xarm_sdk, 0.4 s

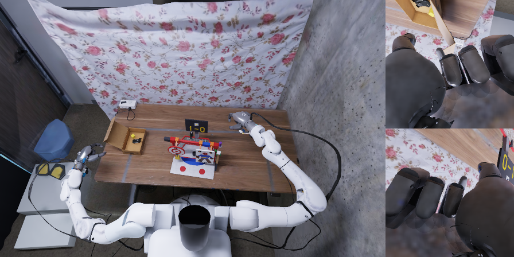R 571 -211 382, 25 30 -92, -97 1 -26, 29, tips -40 -141 236, -39 -179 235, -13 -139 139, 5 -144 129, 24 -149 124. L 464 610 205, 47 -57 -67, 78 62 1, 44, tips -60 141 226, -59 194 226, -25 148 130, -6 152 122, 13 163 111. Camera -184 -19 1426, 56 3 -82, 3 -100 -1
right.set_servo_cartesian([570.7, -211.4, 381.6, -164.3, 17.2, -85.9])
right.set_gripper_position(258)
right.move_thumb(-40.2, -141.5, 235.5)
right.move_index(-39.1, -178.6, 235.1)
right.move_middle(-12.9, -138.7, 139.4)
right.move_ring(4.9, -143.6, 129.3)
right.move_little(24.0, -148.7, 123.8)
left.set_servo_cartesian([464.2, 610.5, 204.9, 179.0, 47.7, 127.7])
left.set_gripper_position(395)
left.move_thumb(-59.7, 140.8, 226.5)
left.move_index(-58.7, 193.9, 226.5)
left.move_middle(-24.8, 147.8, 130.2)
left.move_ring(-5.6, 151.8, 121.9)
left.move_little(12.6, 162.6, 111.0)

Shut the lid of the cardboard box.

right.set_servo_cartesian([535.4, -301.7, 335.6, -158.5, 6.7, -77.4])
right.set_gripper_position(371)
right.move_thumb(-42.0, -137.6, 236.5)
right.move_index(-41.1, -184.3, 236.6)
left.set_servo_cartesian([529.5, 620.9, 161.7, 192.6, 52.5, 146.8])
left.set_gripper_position(424)
left.move_thumb(-59.3, 141.7, 226.3)
left.move_index(-58.6, 193.8, 226.5)
left.move_middle(-24.9, 147.9, 130.0)
